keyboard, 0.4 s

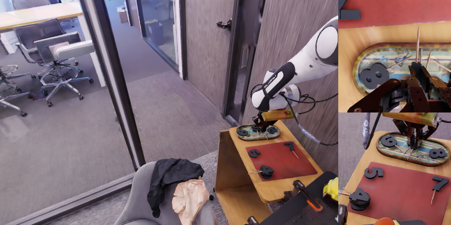R 418 794 762, 1 100 -2, -100 1 -3, 13. Camera 839, -6 64 77, 100 10 0

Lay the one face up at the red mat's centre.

> d9 f1 s54 e33 l1 x13
